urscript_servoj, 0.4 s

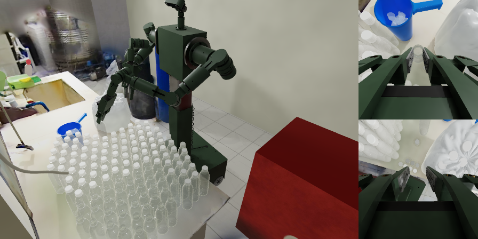R joints 156 -110 33 90 45 -121 -121, 431 -56 256, 23 11 -97, 42 -91 -1, 39. L joints -141 -101 143 -66 -34 75 -1, 658 22 199, 29 -41 -86, -82 -58 0, 21. Torso joints 241. Base. Camera 856 1193 945, -46 -69 -56, -83 55 0
servoj([2.7166, -1.9258, 0.5749, 1.5768, 0.7819, -2.1184, -2.1032]) # right
rq_move(137) # right
servoj([-2.4605, -1.7659, 2.5009, -1.1463, -0.5975, 1.3032, -0.0112]) # left
rq_move(192) # left
set_torso([0.241])
set_base([0.000, 0.000, 0.0000])

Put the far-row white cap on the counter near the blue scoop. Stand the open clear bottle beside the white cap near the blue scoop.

rq_move(130) # right
servoj([-2.4391, -1.7627, 2.5070, -1.1338, -0.5869, 1.2768, -0.0027]) # left
rq_move(209) # left
set_base([0.000, 0.000, 0.0006])
